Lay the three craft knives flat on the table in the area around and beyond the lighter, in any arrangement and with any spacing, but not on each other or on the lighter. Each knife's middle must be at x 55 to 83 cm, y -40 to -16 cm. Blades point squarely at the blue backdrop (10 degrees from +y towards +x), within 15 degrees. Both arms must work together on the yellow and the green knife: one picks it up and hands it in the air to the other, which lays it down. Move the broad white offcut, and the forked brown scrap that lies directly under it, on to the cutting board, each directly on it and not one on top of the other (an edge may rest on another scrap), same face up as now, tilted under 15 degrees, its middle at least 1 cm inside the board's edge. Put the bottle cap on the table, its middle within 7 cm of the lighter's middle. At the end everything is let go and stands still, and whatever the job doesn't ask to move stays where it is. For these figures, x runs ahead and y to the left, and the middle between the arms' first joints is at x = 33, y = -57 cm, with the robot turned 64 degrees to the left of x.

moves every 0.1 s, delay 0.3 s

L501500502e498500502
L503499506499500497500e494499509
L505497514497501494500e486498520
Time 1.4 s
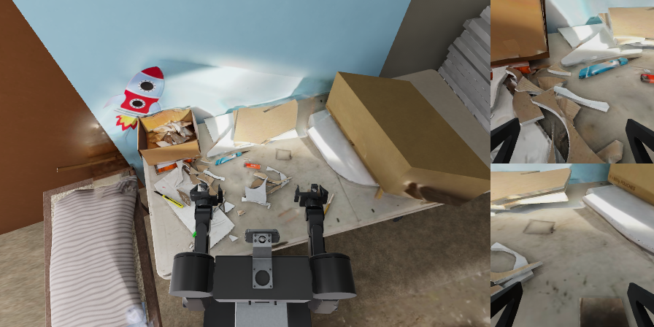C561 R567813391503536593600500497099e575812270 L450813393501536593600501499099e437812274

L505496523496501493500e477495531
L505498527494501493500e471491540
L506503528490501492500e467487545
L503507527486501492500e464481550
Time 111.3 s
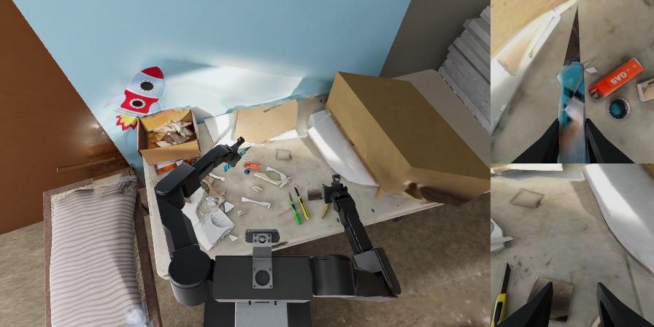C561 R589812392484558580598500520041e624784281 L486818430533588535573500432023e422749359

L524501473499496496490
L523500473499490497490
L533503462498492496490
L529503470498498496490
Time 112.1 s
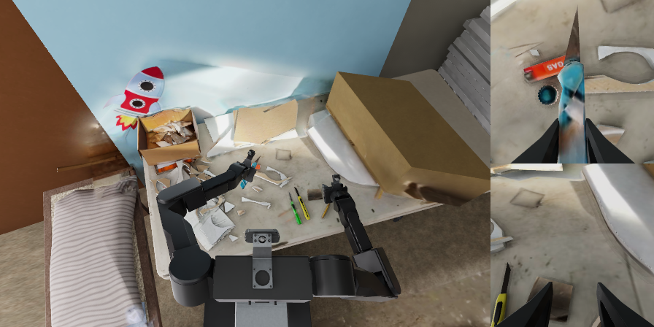C561 R589812392484558580598500520041e624784281 L500818411528587542589493455023e423760356

L528503473499497496490
L522504474499490497490
L531507465498490496490
L532504470499497496490
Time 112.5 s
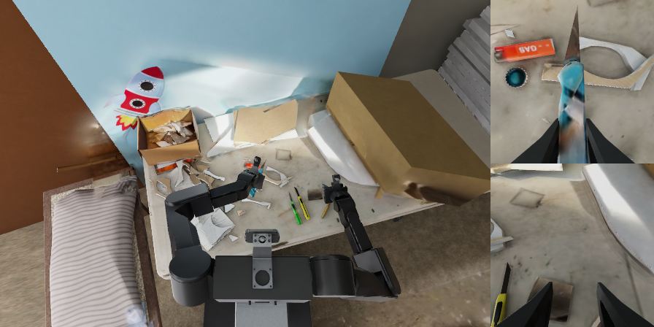C561 R589812392484558580598500520041e624784281 L508818402526586544594489466023e430766355

L528504473499496496490
L521507475499490497490
L531511465497490496490
L530506470498496496490
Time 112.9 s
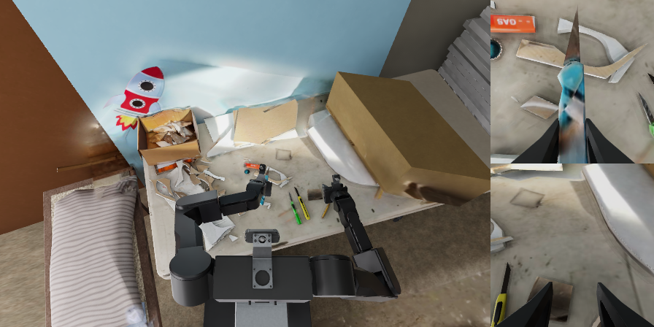C561 R589812392484558580598500520041e624784281 L516819393523585547597485480023e438774353

L526504474499495496490
L520507475500490498490
L530512465497490496490
L528508472498495497490
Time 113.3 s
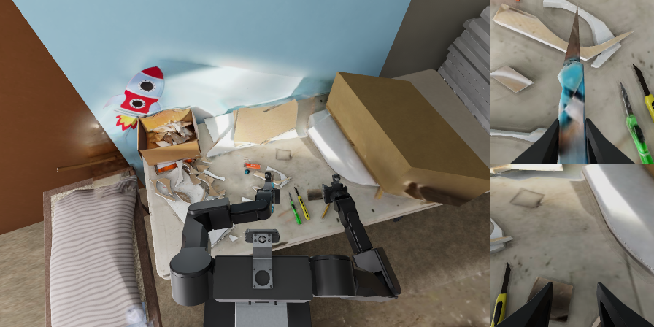C561 R589812392484558580598500520041e624784281 L524821384520585549598481493023e449781349

L519511478498493498490
L512514484500490499490e526530464
L518523472494491498490
L518520473495493498490
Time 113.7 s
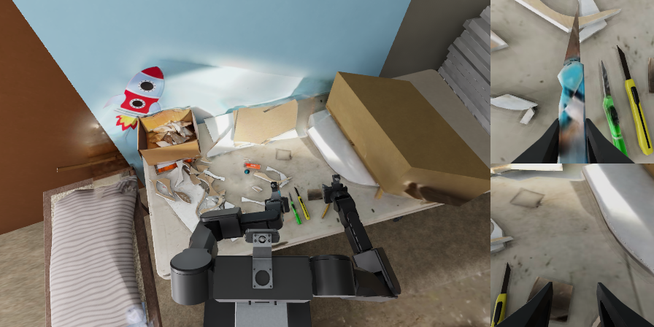C561 R589812392484558580598500520041e624784281 L532821376518583554597477504023e460790341

L508511489498495499490
L501512496
L500513498
L501517494
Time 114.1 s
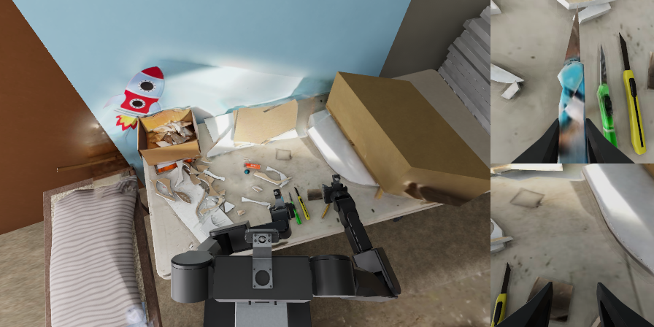C561 R589812392484558580598500520041e624784281 L538827368516585550595474514023e467798330

L502515494e507512477
L502512496e507512478
L503516491496500501490
L502514493
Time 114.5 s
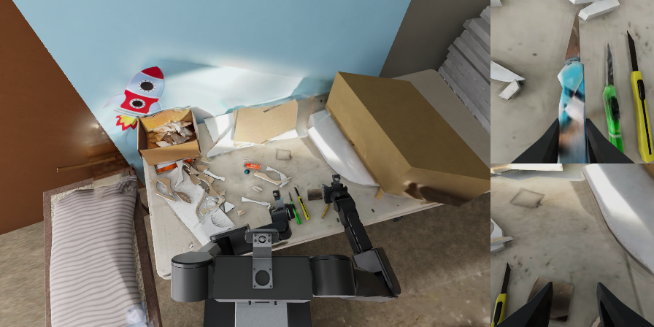C561 R589812392484558580598500520041e624784281 L537829369515583553595474514023e467800326

L502511496
L502509495
L502507494e505504490
L503505495e505504491
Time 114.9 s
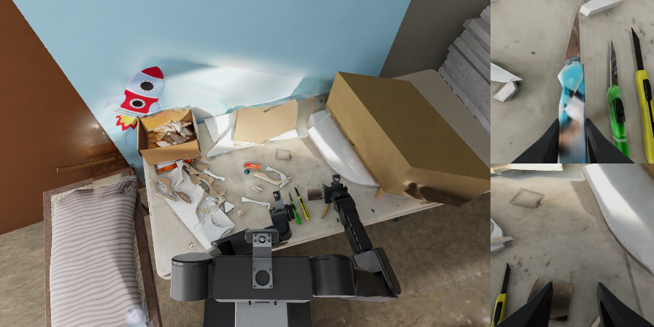C561 R589812392484558580598500520041e624784281 L538832369515584552596475514023e468803322

L503506494
L502506494
L502505495
L502503496
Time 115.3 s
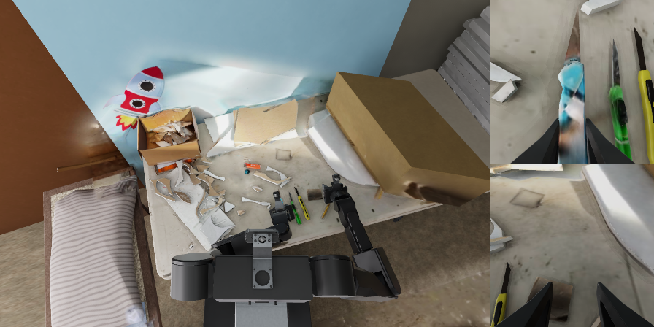C561 R589812392484558580598500520041e624784281 L538833368515585551596475515023e469804320

L501502498
hold
hold
hold
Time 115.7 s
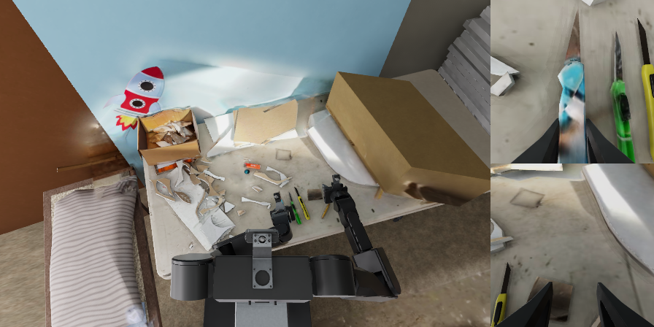C561 R589812392484558580598500520041e624784281 L538834367514585550596475515023e469804319

hold
hold
L500500500500500500519
L500500500500500500519
L500500500500500500515
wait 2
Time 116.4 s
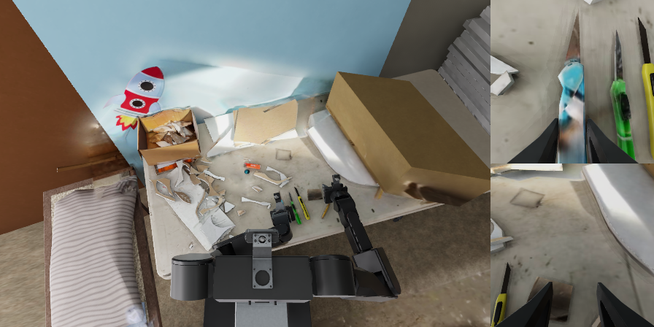C561 R589812392484558580598500520041e624784281 L538834367514585550596475515039e469804319

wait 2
L500489502
L500479505500502500500
L503464509503506499500
L500455511505507499500
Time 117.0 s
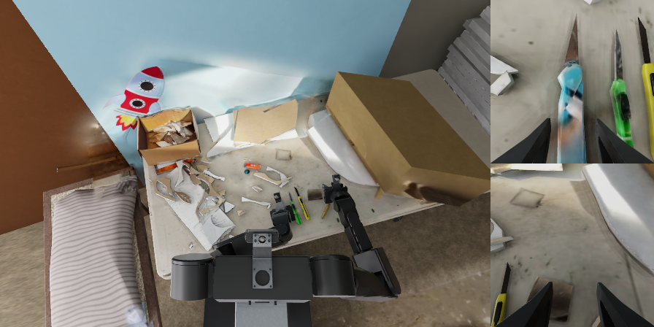C561 R589812392484558580598500520041e624784281 L538835366514587548596476516041e469802322

L488462507504509500500
L478468505504511500500e467484526
L471474503503511500500e461488519
L472477499501510499500
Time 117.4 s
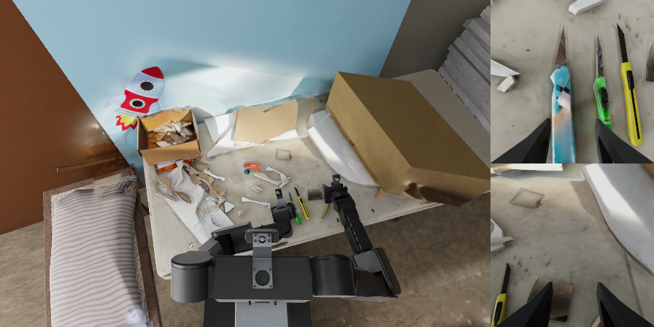C561 R589812392484558580598500520041e624784281 L539822367518587546597476508041e465796332

L484479502503507499500
L494486503503503499500
L501496498
L501496499
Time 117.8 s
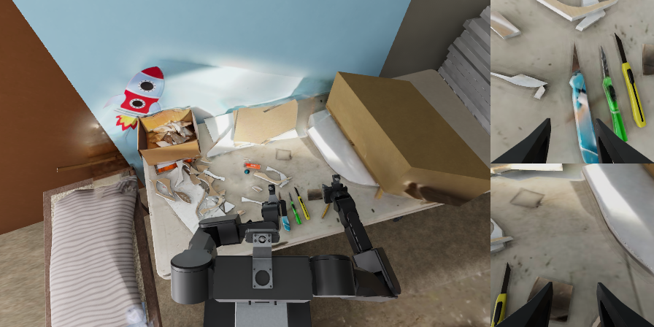C561 R589812392484558580598500520041e624784281 L528815368522586546597476498041e456792339

L501496500
L501496500
L500496501
L500498500
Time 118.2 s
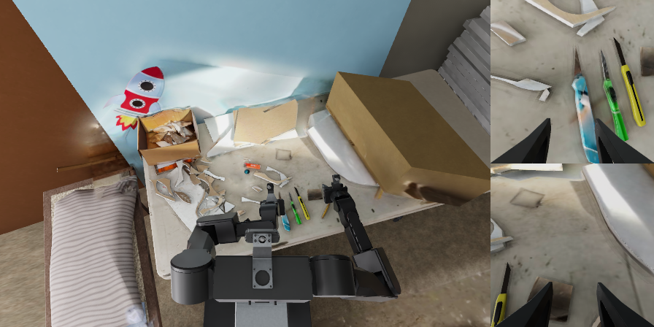C561 R589812392484558580598500520041e624784281 L528815368523586546597476497041e454790340

hold
hold
hold
hold
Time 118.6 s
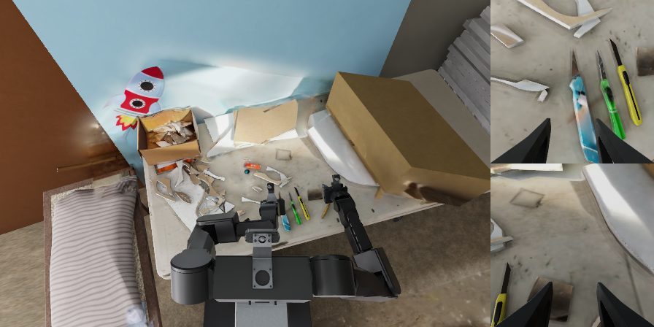C561 R589812392484558580598500520041e624784281 L529814368524585546597476496041e454790341

hold
hold
hold
hold
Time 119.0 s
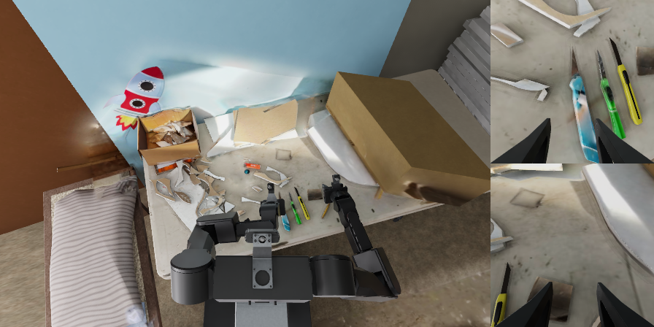C561 R589812392484558580598500520041e624784281 L529814368524586546597476496041e454790341

hold
hold
hold
hold
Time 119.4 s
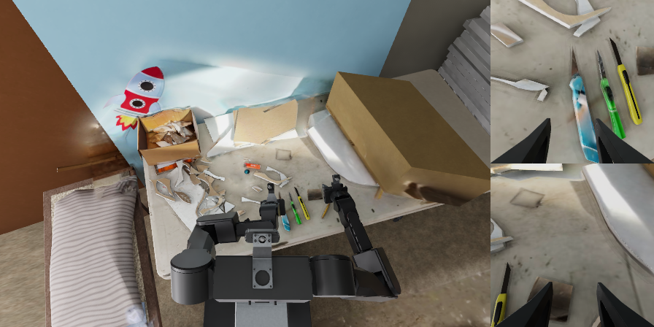C561 R589812392484558580598500520041e624784281 L529814368524586546597476495041e454790341

hold
hold
hold
hold
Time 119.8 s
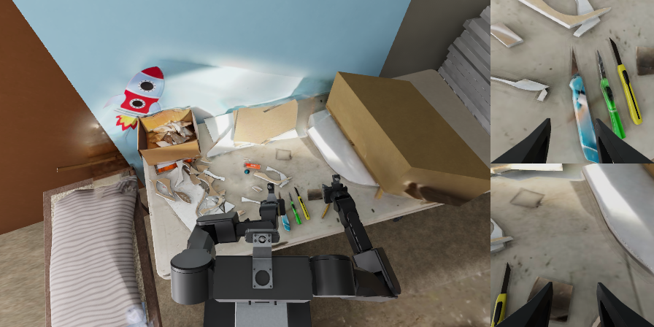C561 R589812392484558580598500520041e624784281 L529814368524585546597476495041e454790341

done
